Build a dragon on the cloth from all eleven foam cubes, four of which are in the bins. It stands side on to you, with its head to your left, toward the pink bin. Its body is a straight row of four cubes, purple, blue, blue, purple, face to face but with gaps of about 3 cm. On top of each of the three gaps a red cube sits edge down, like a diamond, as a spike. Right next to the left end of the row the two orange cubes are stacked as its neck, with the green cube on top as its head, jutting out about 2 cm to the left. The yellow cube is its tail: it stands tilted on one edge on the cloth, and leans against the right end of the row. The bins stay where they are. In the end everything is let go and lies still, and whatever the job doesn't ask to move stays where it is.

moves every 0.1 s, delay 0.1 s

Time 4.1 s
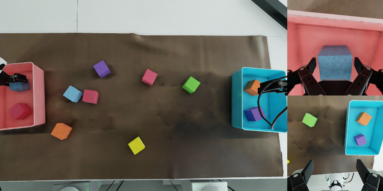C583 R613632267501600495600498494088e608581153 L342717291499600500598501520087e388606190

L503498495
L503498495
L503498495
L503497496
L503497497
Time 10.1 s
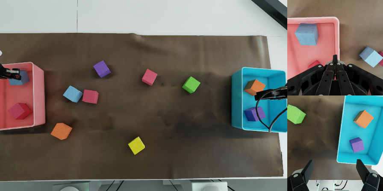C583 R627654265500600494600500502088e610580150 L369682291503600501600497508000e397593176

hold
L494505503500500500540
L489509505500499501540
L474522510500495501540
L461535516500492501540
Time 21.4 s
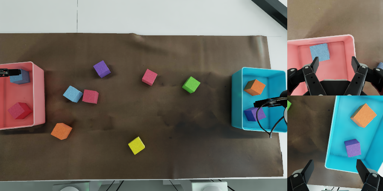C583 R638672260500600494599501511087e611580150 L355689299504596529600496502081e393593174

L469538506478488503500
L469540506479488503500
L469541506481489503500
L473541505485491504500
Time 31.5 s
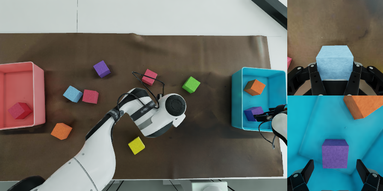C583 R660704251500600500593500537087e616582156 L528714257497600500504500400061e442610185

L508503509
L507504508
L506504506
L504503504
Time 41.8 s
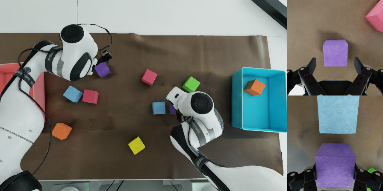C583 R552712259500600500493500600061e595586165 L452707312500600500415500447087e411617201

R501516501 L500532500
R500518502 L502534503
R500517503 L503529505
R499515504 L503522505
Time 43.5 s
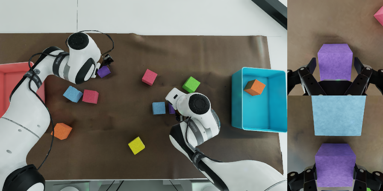C583 R553718259500600501493499600061e594588169 L452719312500600500415500447087e411620203

R501500498
R501500498
R501500498
R501500498
R501500498
R501500498
R501500498
R501499498499500500526 L500499500500500500460
R500499499499500500526 L500499500500500500460
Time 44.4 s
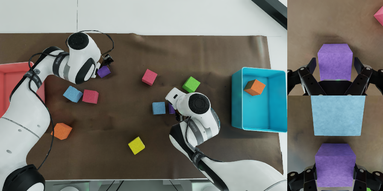C583 R553718259500600500493500600061e594588169 L452719312500600500415500447087e411620203

R500499499499500500526 L500499500500500500460
R500499500500500500520 L500499500500500500460
R499499501501500501508 L500499500500500500460
R499498501 L500499500500500500460
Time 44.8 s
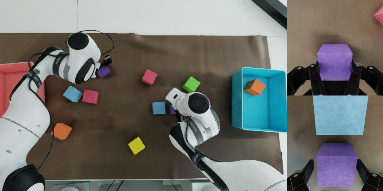C583 R553718259501600499493501600087e594588169 L452719312500600500415501447061e411620203

R499498502 L500499500500500500460
R499498501
R499492501 L500496500
R499485501 L500493500
R507470502500502501500 L500483499
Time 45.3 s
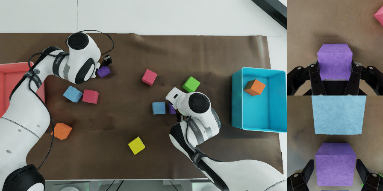C583 R553718259501600500494500600087e594588168 L452719312500600500415501447061e411620203

R517456502500503500500 L500474498
R540450505499511500500 L503463493499499500490
R559449508499518501500 L505456488498498500490
R574458510499529501500 L512456477498494500490
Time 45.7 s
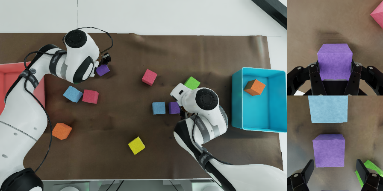C583 R559708263502600501499499600087e597586165 L451712313499600502416501446061e411617201

R579468510499538502500 L518459468498491499490
R576478510499544502500 L525468455497484498490
R570485510499548503500 L528475444497480498490
R564489510499550503500 L529483437496474498490
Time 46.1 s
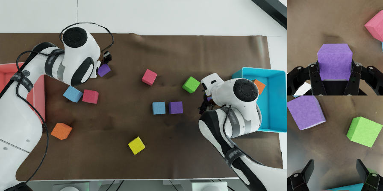C583 R584698268502600501536498593087e602583160 L456700308499600503422501438061e412610195

R561490511499552503500 L529488434497471498490
R559490511499552503500 L529494435498469498490
R558492513499553503500 L528498437499468498490
R559494515499553503500 L527502438499467498490
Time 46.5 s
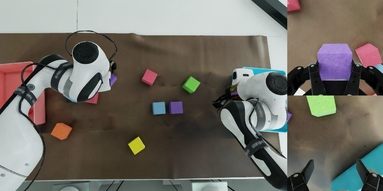C583 R606695272502600501578498562087e606583161 L465696291498600501443500418061e415600186

R559496517499553503500 L526504439500467497490
R561497519499552503500 L526508440500468497490
R563498521499552503500 L526510440500468498490
R567501522499550503500 L524516443499472498490
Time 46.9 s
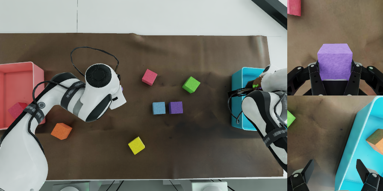C583 R626693276502600500599498512087e609585165 L474697275498600501473500404061e417594176

R570503524500548502500 L524520447499475498490
R571510525500542502500 L519525457499481497490
R570517525500536502500 L515529465500485497490
R556526522499525503500 L510528476499490497490
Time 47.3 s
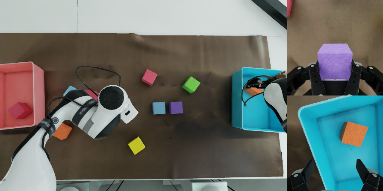C583 R649693281502600501594498465087e613589172 L481703261497600501497501400061e419591171

R543533519499517503500 L506525484499493498490
R523531515499510502500 L504518491499496498490
R509526512500506502500 L504515496500498498490
R500514511501503502500 L504510499
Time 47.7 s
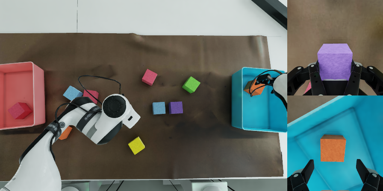C583 R663702284501600498586498449087e618595181 L482710256498600501504501400061e419591170

R496505509502502502500 L505508500
R496499508502501501500 L505506500
R496497507 L505505500
R496498506 L505504500
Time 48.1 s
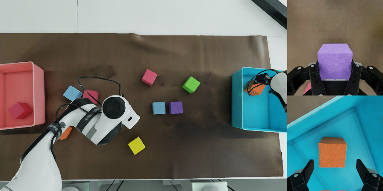C583 R664705285501600498585498448087e618597184 L482711256498600501504501400061e420591170

R496499505 L504504501
R496499505 L504504501
R497500504 L503503500
R499500502 L503502500
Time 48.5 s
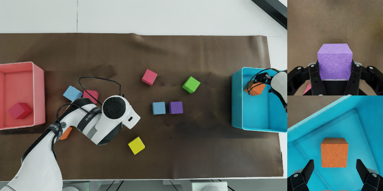C583 R663704286500600499585499447087e618597184 L482712256499600501504501400061e420591171

hold
hold
L501498501
L501498501
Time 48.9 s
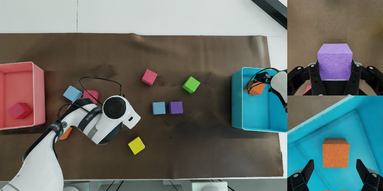C583 R663704286500600499585499447087e618597184 L483713256499600501504501400061e420591171

L501498501
hold
hold
hold
hold
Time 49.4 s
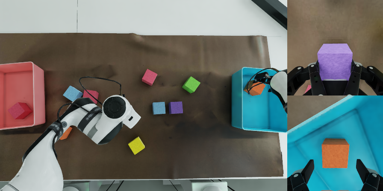C583 R663705286500600499585499447087e618597184 L483712256500600501505501400061e420591171

hold
R500504500 L499502499
R500507500 L499504499
R500517500 L499509499
R500526500 L499514499
R499531499 L500517499
R499532498 L500518500
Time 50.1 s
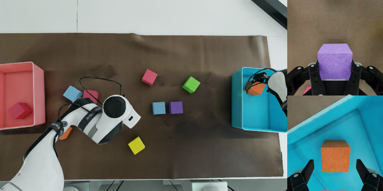C583 R663710287501600499584499447087e618599186 L483714256500600500505500400061e420592172

R498525497 L500515501
R497517497 L499512501
R496508497 L498507501
R496503497 L498504502
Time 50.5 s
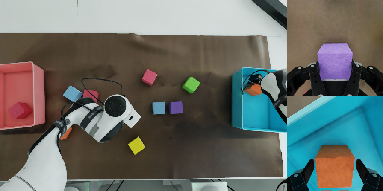C583 R664716287501600499584498446087e618602189 L484718256500600499505499400061e421593174

R496500497 L497502502
R496500496 L497501502
R496500496 L497501502
R496500496 L498501501
R496500496 L497502501
R496499496 L497502500
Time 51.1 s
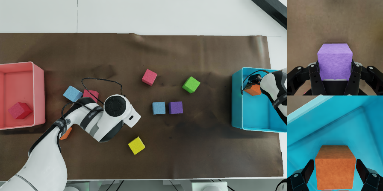C583 R664717287501600499585498447087e618602189 L484718256501600499505499400061e421593174

R497498497 L497502500
R499497497 L497501500
R500496498
R500497498
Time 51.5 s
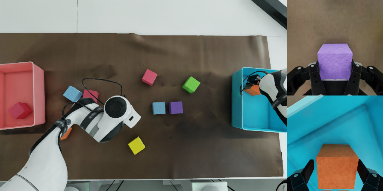C583 R663717287501600499585499447087e618601189 L483719256500600500504500400061e421593174

R500498499
hold
hold
hold
